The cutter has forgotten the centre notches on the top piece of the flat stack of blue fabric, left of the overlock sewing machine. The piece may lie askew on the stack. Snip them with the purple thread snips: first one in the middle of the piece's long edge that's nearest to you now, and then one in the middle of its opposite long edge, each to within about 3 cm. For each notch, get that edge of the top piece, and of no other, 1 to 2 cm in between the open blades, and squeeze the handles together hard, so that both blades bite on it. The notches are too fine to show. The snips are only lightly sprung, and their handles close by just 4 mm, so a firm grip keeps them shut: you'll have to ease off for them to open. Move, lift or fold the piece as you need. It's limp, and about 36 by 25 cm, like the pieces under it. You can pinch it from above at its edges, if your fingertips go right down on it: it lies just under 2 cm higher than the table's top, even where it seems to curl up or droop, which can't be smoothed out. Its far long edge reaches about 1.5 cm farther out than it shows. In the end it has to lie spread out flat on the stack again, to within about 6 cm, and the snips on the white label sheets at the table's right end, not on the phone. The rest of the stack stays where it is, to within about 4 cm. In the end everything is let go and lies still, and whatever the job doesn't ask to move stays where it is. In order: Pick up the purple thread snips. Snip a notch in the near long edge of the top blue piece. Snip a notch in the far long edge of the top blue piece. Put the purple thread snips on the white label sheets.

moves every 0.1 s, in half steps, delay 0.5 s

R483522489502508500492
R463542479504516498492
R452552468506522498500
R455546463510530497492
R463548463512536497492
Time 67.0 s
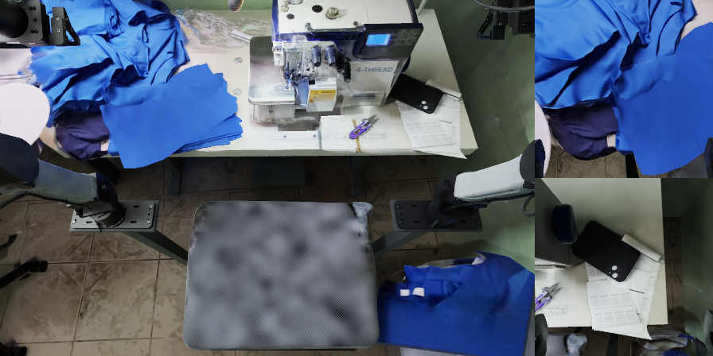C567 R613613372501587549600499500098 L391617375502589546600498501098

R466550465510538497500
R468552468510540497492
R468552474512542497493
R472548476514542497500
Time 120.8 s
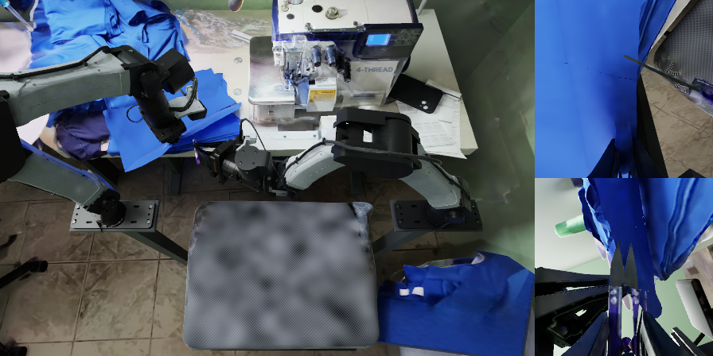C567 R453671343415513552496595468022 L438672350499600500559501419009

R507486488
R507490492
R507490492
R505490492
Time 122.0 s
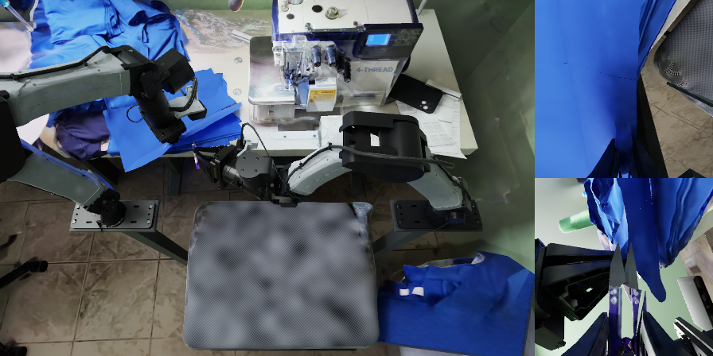C567 R454667339416512553495595469022 L438672350499600500559501419009

L495540492
L493544489496500504493
L493548489494500504493
L493550487494500506493
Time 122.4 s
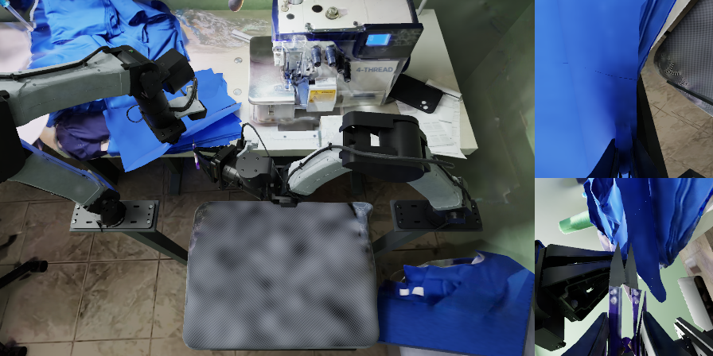C567 R454667339416512553494595469022 L439673350500600501559501419009

L493548487494500506493
L491536487494500506514
L491524487494500506512
L493518489494500504509
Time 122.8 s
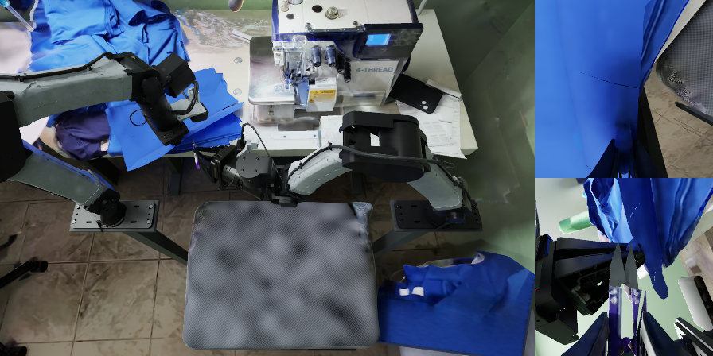C567 R454667339416512553494595469022 L439676351501600503559502419009

L495516490494500504500
L493494491494500504500
L492472493494500504500
L487456509498500502507
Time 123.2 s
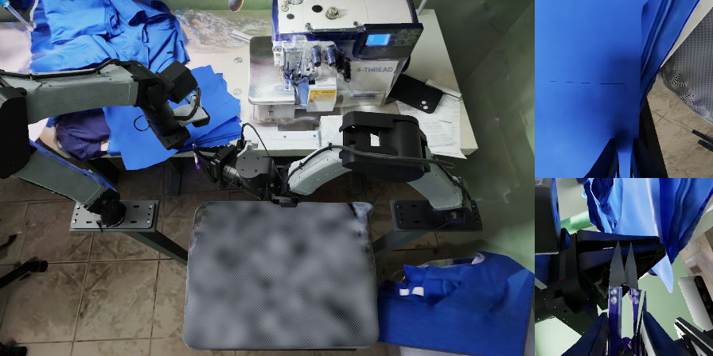C567 R454667339416512553494595469022 L439681351500600502559501419016

L496444534504500496507
L480452559506498494500
L467466572506498494500
L463478569506500494500
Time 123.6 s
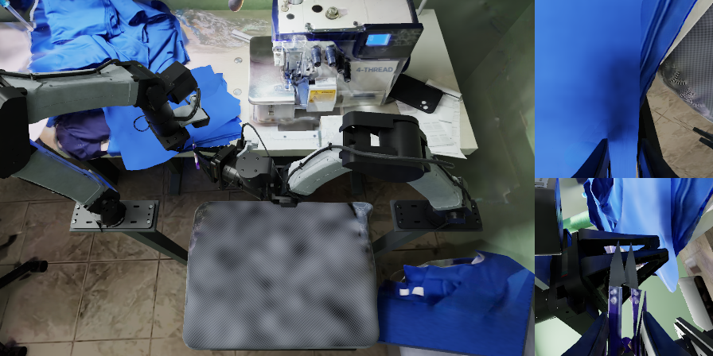C567 R454667339416512553494595469022 L437681348497600498559500419020

L461488567502502498500
L457492569
L457492571500504500500
L453492573502504498500
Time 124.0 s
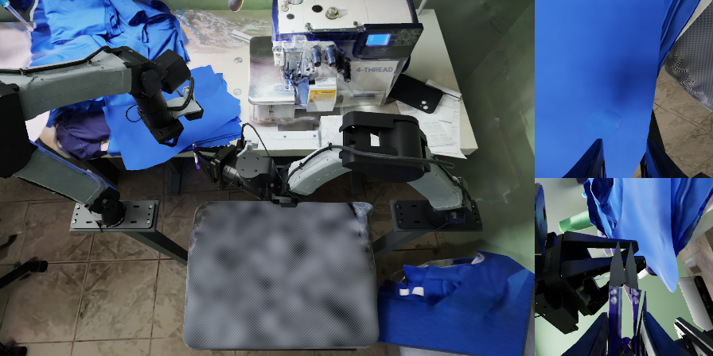C567 R454667339416512553494595469022 L434675353497600498561500421027

L452492575502502498500
L453494573
L455496573500502500500
L453496571
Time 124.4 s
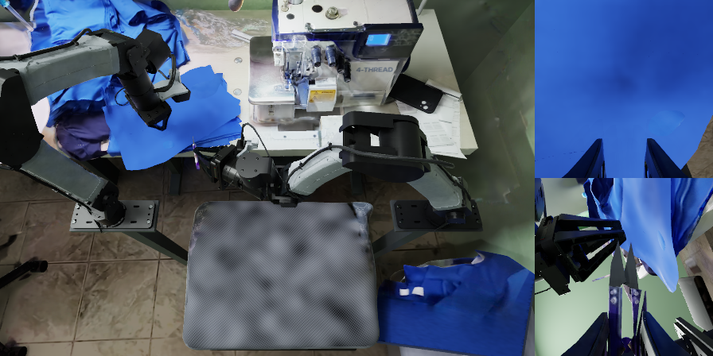C567 R454667339416512553494595469022 L426674364499600499565500424027

L455498569500502500500
L468498550
L475502540
L477506536
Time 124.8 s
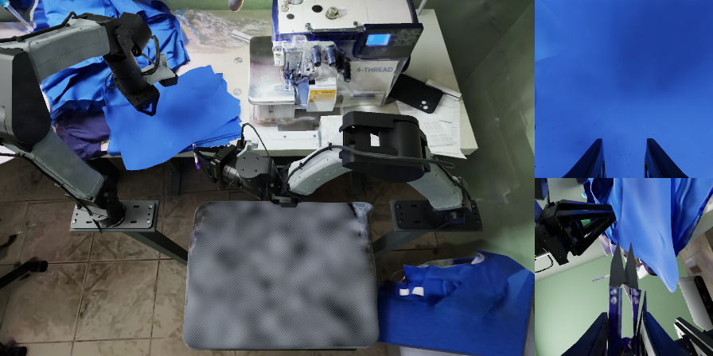C567 R454667339416512553494595469022 L417673376499600499567500426027

L475508538
L477508534
L482504531
L486502529
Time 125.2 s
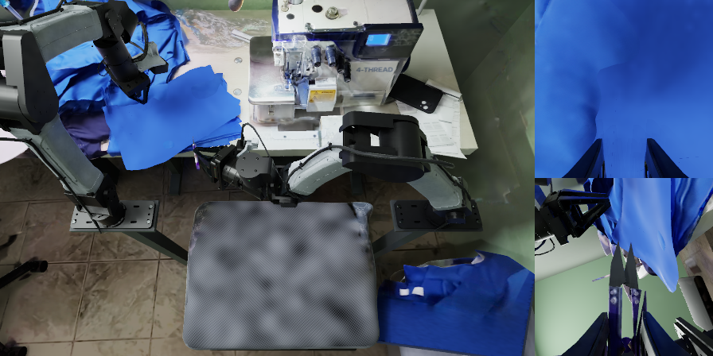C567 R454667339416512553494595469022 L412673384499600499568500427027

L486502527
L486504527
L486504525
L486504523
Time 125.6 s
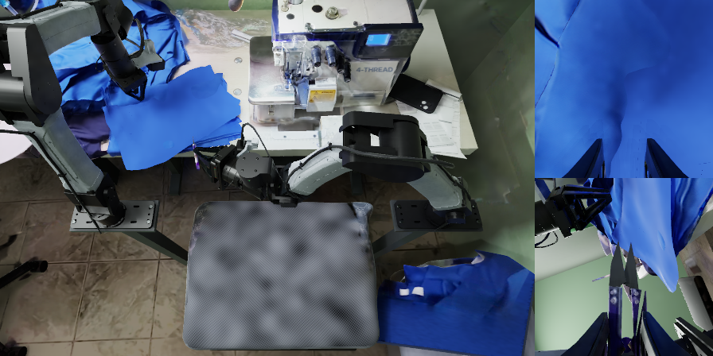C567 R454667339416512553494595469022 L408675387499600498568499426027

L491502519
L493500516
L495500516
L495500514
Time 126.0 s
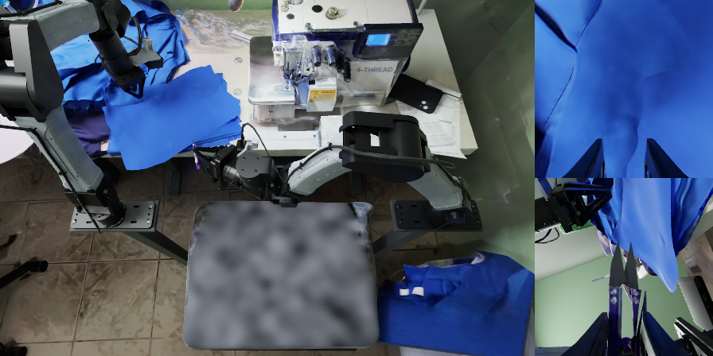C567 R454667339416512553494595469022 L407676390499600498567499426027

L495500514
L495500514
L495500512
L497500508
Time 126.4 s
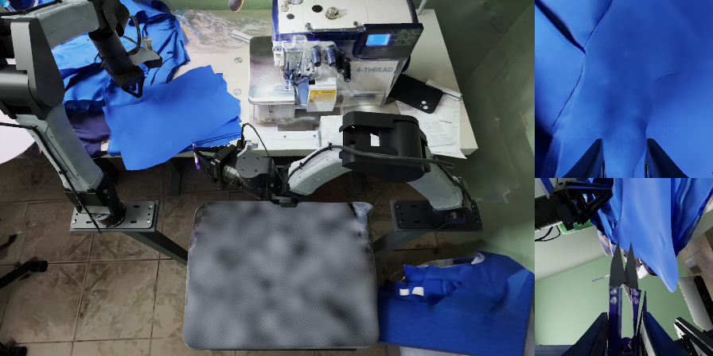C567 R454667339416512553494595469022 L406676391499600498567499426027

L498500504
hold
hold
L504512500
L508522499
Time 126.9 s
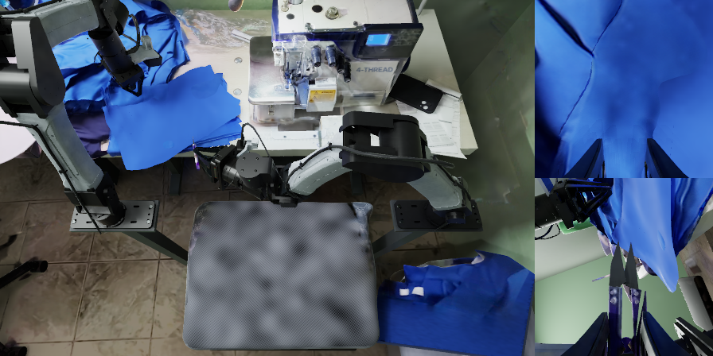C567 R454667339416512553494595469022 L406676392499600498567499426027

L509524493
L507528482
L508534477492500499500
L508536475492500499500
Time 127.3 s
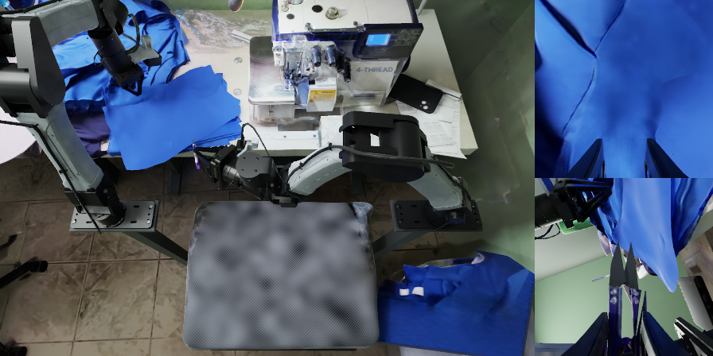C567 R454667339416512553494595469022 L405676393499600499567500425027

L508536473492500499500
L506532474492500499500
L506532474490500499500
L506532474490500499500
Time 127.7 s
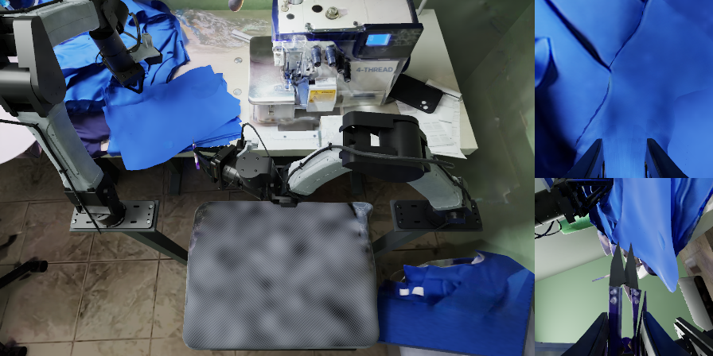C567 R454667339416512553494595469022 L406678395499600503567502425027

L506528474492500499500
L508522475492500499500
L506518474492500499500
L506518476492500499500
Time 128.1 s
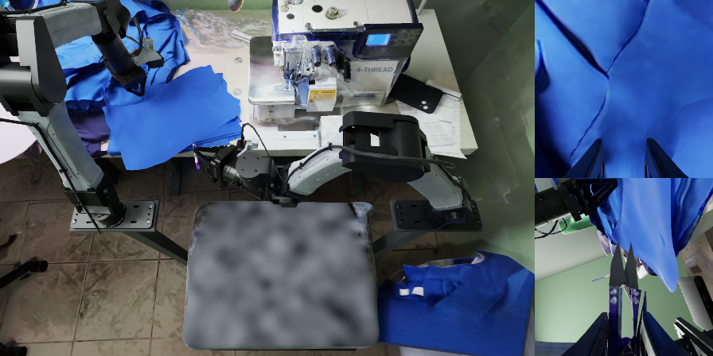C567 R454667339416512553494595469022 L406681395499600503567502425027

L508516477492500499500
L506516476492500499500
L507514480494500500500
L507508486
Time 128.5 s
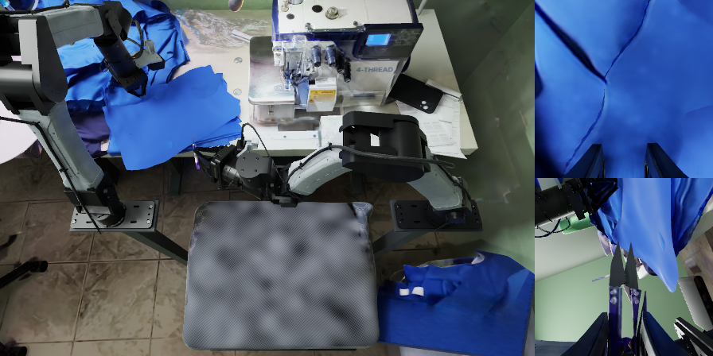C567 R454667339416512553494595469022 L406682395499600502567502425027

L506504494
L504502494
L504502496
L504500496
hold
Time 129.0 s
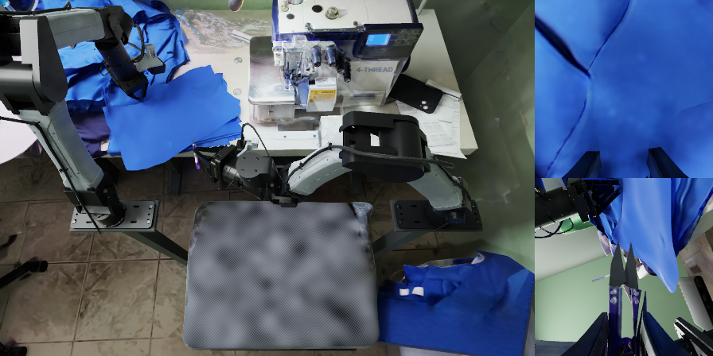C567 R454667339416512553494595469022 L406684393499600499566500425027

L502500498500500500474
L500500498500500500474
L500500498498500500492
L500500498498500500493
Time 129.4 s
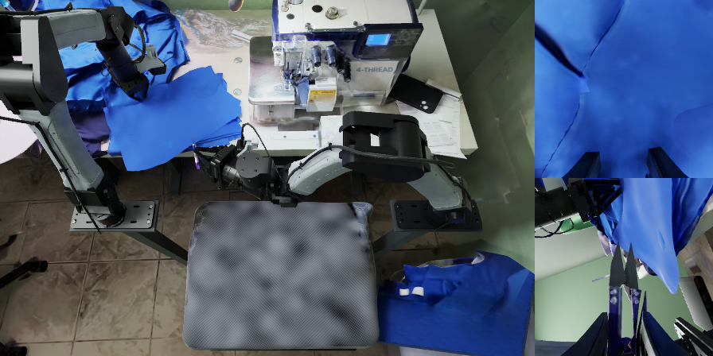C567 R454667339416512553494595469022 L406684392499600499566500425027

L500498500500500500493
L500498502500500500493
hold
hold
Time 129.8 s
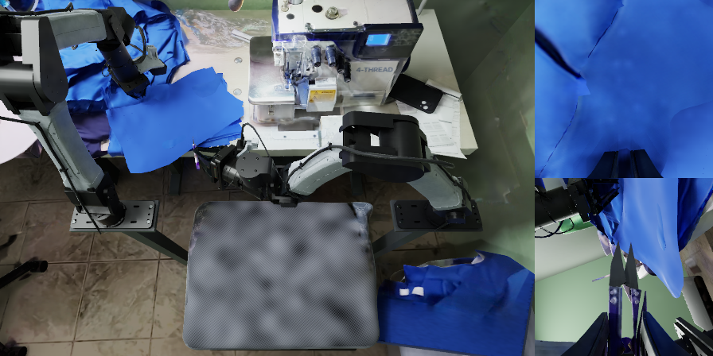C567 R454667339416512553494595469022 L406684392499600499566500425009

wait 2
L500484500
L500470498
L502446500
L503426508508502499493
L509410515514502499493
L513400517518502497493
L517402513518504497493
L515410509518504497493
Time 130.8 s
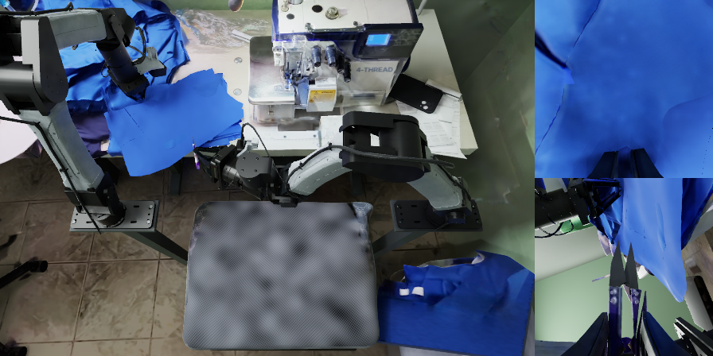C567 R454667339416512553494595469022 L406683389498600493566496425009

L516424505518504497493
L516434503516502497493
L518438501516502497493
L518440499516502497493
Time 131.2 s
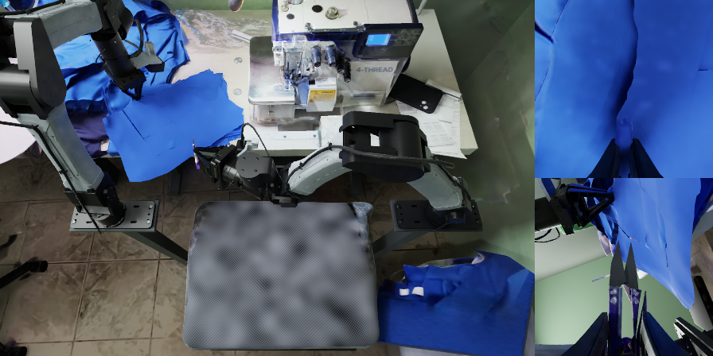C567 R454667339416512553494595469022 L408674387498600492565495424009

L518440497516502497493
L518442495516502497493
L519446493514502497493
L521450491514502497493
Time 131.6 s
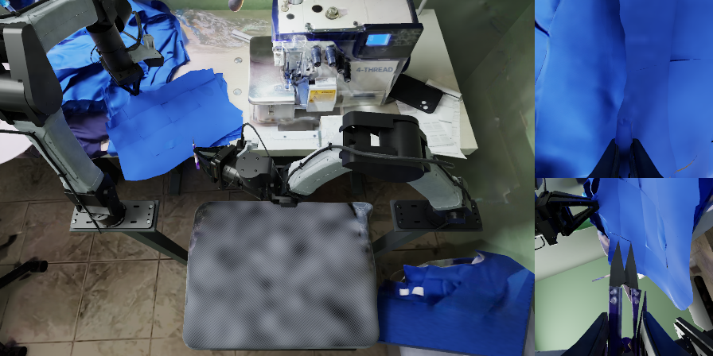C567 R454667339416512553494595469022 L410667384498600492563495423009

L521452488514502497493
L521454486512502497493
L520462479510502497493
L520470477510502497493
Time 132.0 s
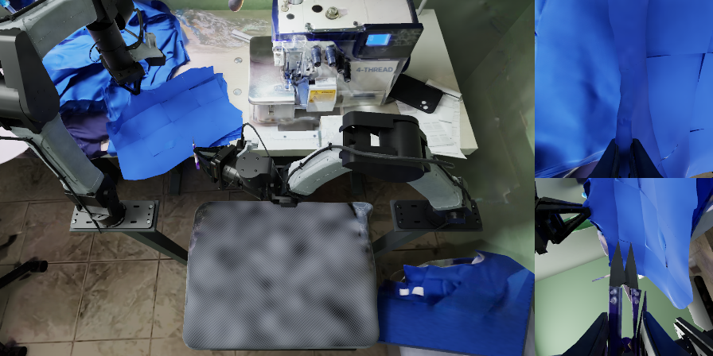C567 R454667339416512553494595469022 L413663381498600494561496421009

L520474473508502497493
L520478469506502498493
L520482469506502498493
L518484467506500498493
